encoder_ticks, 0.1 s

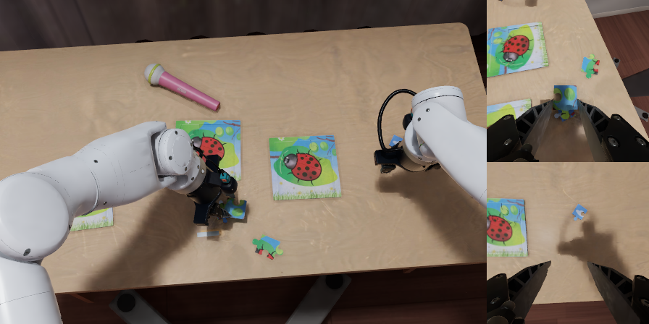R joints 0 -26 -19 -86 140 58 -49, 437 -367 103, 6 -7 -100, -5 -100 7, 57. L joints -9 -78 53 -74 -70 0 -39, 415 -11 47, -13 -45 -89, -97 26 1, 39. Camera 90 -11 1091, 37 -4 -93, -10 -99 0
2050,1752,1827,1072,3644,2703,1494,57,1950,1165,2650,1204,1253,2043,1610,39

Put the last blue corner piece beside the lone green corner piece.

2050,1752,1827,1072,3644,2703,1494,58,1952,1183,2624,1194,1221,2105,1644,36
